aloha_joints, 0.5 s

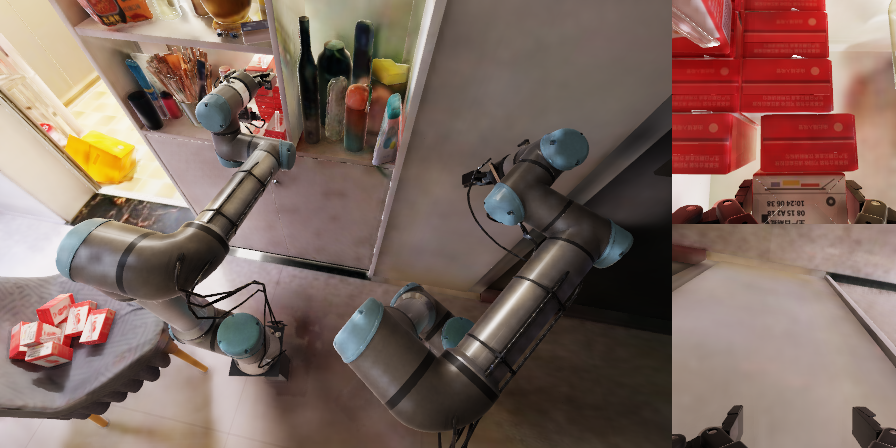R joints 45 -126 110 -95 -69 -40, 377 -362 432, 50 1 -87, 1 100 2, 87. L joints 76 -89 99 -180 -86 -1, 693 295 577, 97 -16 -18, 16 99 0, 73. Camera -191 44 1056, 56 1 -83, 2 -100 1
[1.329, -1.549, 1.726, -3.139, -1.493, -0.012, 0.83, 0.785, -2.204, 1.914, -1.656, -1.209, -0.701, 1.00]

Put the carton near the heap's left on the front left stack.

[1.324, -1.647, 1.806, -3.119, -1.489, -0.013, 0.84, 0.785, -2.204, 1.914, -1.656, -1.209, -0.701, 1.00]
